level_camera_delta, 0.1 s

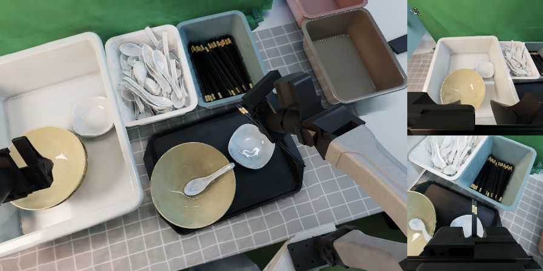R 153 647 222, -38 84 40, 72 -1 69, 9. L -351 517 92, -18 69 70, 96 -1 26, 74. Camera 766, -1 95 30, 100 1 0

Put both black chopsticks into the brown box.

R532501529500513500491 L500500500
